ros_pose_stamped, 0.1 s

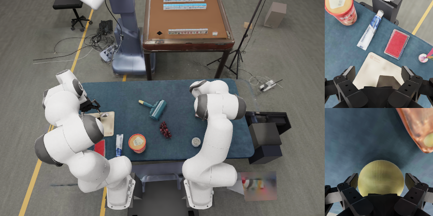R 606 -332 30, 28 19 -94, -55 84 0, 85. L 376 427 245, -31 -21 -93, -55 84 0, 85. Camera -154 -42 1238, 50 1 -86, -1 -100 -2
right_pose: {position: {x: 0.6062, y: -0.3322, z: 0.0302}, orientation: {x: -0.281, y: 0.944, z: 0.050, w: 0.164}}
right_gripper: {position: 0.0849}
left_pose: {position: {x: 0.3758, y: 0.4268, z: 0.2455}, orientation: {x: 0.280, y: -0.941, z: 0.057, w: 0.183}}
left_gripper: {position: 0.0848}

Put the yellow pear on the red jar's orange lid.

right_pose: {position: {x: 0.6096, y: -0.3321, z: 0.0282}, orientation: {x: -0.281, y: 0.944, z: 0.050, w: 0.164}}
right_gripper: {position: 0.0450}
left_gripper: {position: 0.0849}
